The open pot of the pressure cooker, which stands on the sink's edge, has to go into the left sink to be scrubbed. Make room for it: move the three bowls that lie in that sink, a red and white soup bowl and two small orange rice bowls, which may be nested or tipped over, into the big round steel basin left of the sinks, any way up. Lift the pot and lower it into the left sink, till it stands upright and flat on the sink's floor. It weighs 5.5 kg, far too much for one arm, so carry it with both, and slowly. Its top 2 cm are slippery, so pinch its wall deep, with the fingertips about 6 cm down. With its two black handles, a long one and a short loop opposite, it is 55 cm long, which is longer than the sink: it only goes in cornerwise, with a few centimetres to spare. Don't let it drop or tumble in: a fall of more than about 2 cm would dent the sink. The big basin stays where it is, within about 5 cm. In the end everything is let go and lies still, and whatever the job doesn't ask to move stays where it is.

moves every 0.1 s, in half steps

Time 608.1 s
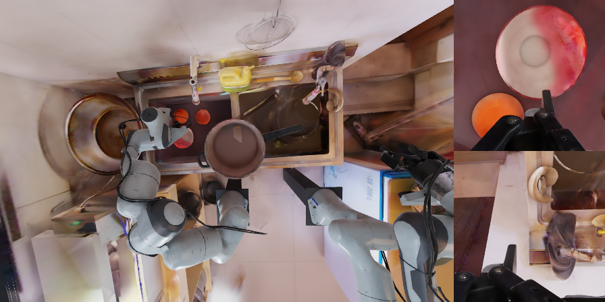C598 R628664241496588547400498495087e621618091 L393764247491596474425476438044e431622181

L512578539503478510500
L514578545503474512500
L517586550505472513500
L514572544505478511500
L516576544505478511500
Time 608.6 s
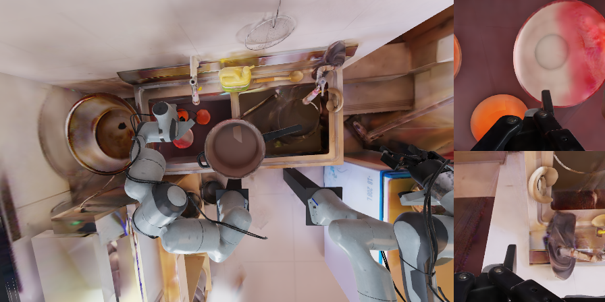C598 R628664241496588547400498495087e621618091 L397778253490595471435472430045e430632190

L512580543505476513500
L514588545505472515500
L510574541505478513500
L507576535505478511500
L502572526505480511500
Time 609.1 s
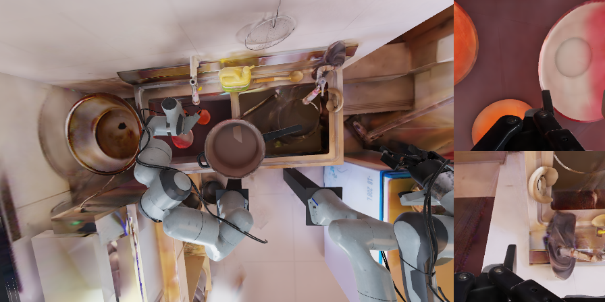C598 R628664241496588547400498495087e621618091 L401791257489594469446468423045e430643198

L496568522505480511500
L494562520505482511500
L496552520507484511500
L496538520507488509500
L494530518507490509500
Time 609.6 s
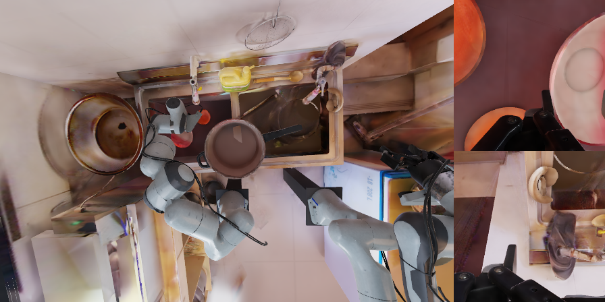C598 R628664241496588547400498495087e621618091 L401800257489594466453465419045e430651202

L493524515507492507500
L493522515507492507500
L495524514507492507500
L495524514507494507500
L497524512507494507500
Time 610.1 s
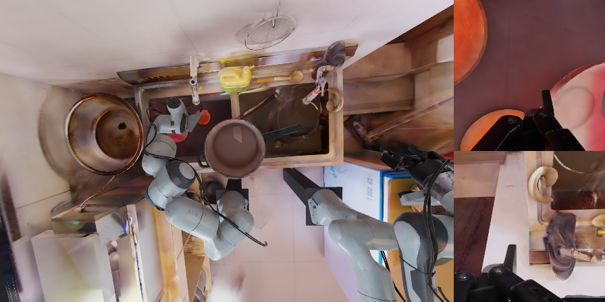C598 R628664241496588547400498495087e621618091 L401804257489593466456465418044e430654203

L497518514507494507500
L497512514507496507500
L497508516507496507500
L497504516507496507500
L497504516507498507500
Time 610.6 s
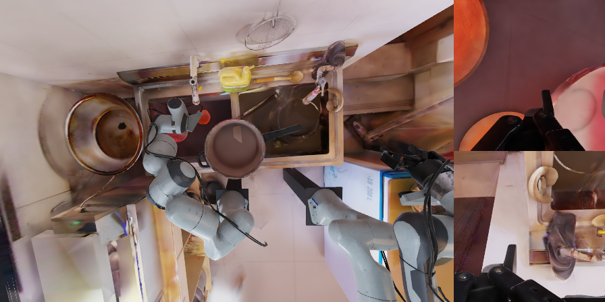C598 R628664241496588547400498495087e621618091 L401806257488593466457465417044e430656203

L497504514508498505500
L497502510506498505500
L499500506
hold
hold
